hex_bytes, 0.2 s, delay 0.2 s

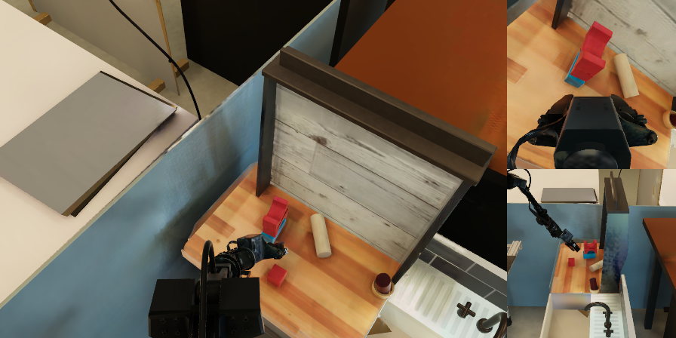R 28 776 337, 44 73 52, 89 -41 -17, 45. Camera 843, 0 83 56, 100 0 0

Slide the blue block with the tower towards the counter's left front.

84279684081E8B39C62DB
